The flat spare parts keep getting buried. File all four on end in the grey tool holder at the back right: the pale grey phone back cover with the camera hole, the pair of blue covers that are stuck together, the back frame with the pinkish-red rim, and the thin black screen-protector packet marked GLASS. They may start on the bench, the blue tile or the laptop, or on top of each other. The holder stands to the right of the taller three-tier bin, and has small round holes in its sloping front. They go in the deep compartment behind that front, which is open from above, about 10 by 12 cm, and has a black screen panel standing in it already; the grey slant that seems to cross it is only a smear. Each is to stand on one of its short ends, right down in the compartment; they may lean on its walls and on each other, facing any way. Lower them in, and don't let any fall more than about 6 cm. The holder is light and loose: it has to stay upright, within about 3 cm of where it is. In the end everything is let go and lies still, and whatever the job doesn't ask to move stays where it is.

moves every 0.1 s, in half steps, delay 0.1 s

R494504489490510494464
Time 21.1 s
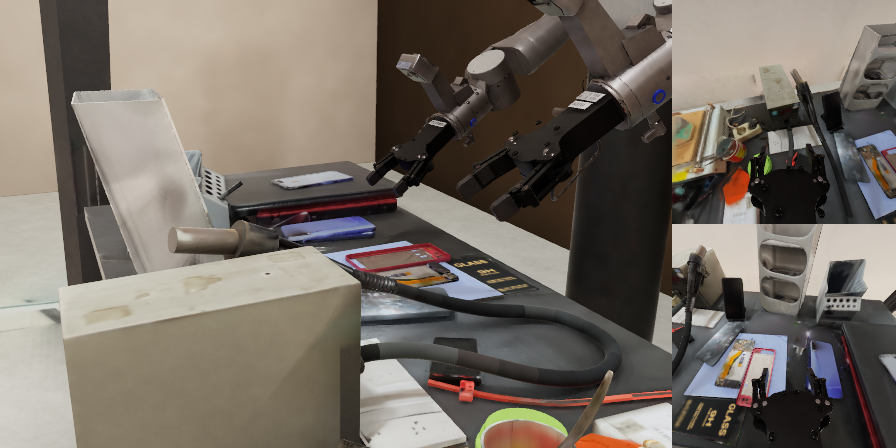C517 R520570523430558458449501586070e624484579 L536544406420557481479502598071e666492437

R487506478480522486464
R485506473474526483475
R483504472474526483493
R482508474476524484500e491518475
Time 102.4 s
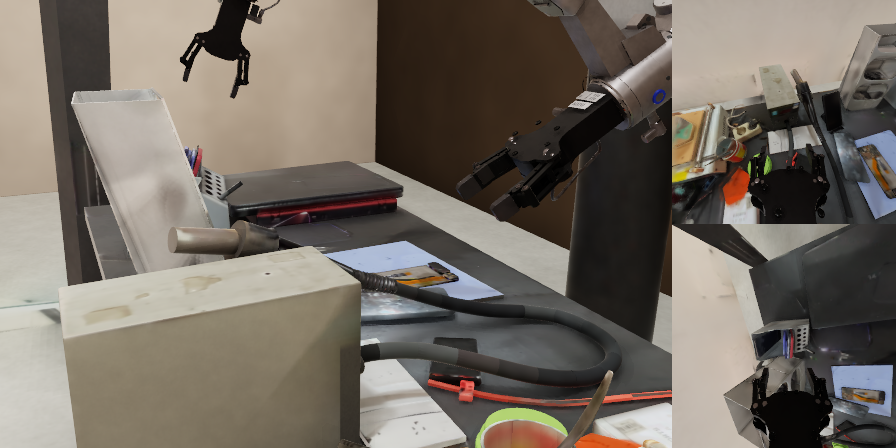C517 R452533534465593491592536516070e539479584 L536544406420557481479502598071e666492437

hold
hold
hold
hold
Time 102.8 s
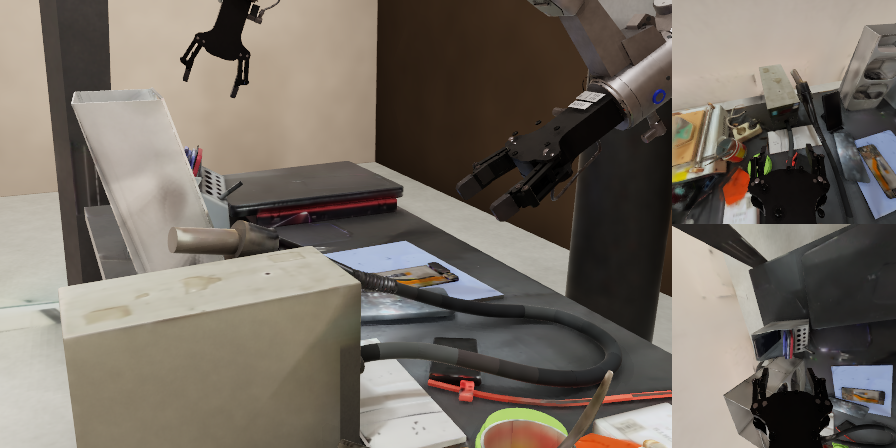C517 R452533535465593492592536516070e539478584 L536544406420557481479502598071e666492437

hold
hold
hold
hold
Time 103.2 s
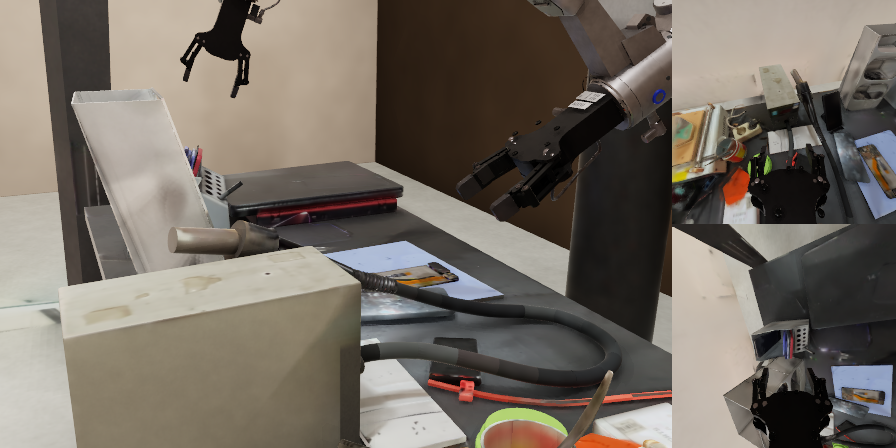C517 R452533535465593492592536516070e539478584 L536544406420557481479502598071e666492437

hold
hold
hold
hold
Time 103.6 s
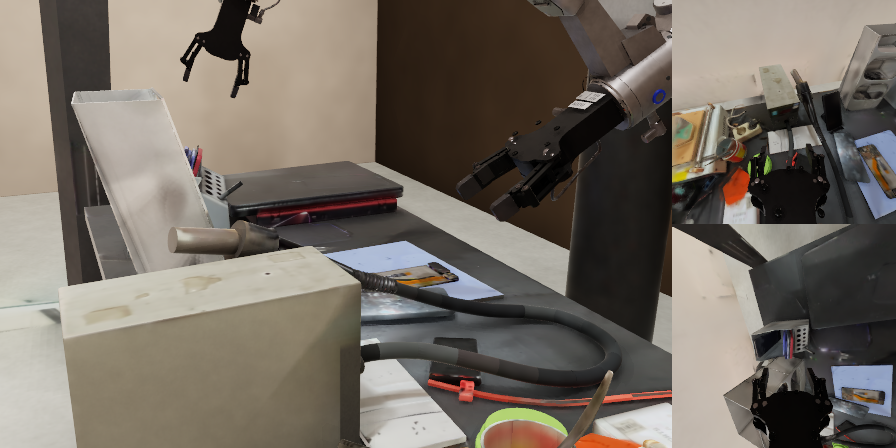C517 R452533535465593492592536516070e539478584 L536544406420557481479502598071e666492437

done
